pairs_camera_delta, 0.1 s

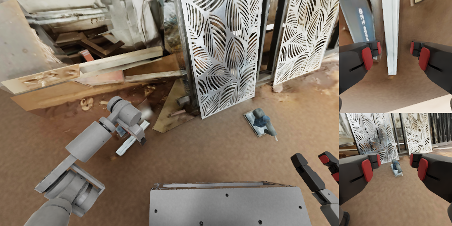R 620 193 605, -4 -74 67, 100 -3 3, 106. L -222 154 908, -6 41 91, 75 61 -23, 106. Camera 941, 2 -35 -94

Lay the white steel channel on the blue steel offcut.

R: position x=+0 y=+0 z=+0 | L: position x=+0 y=+3 z=+1 rotation rx=+0.0 ry=+0.0 rz=-0.1
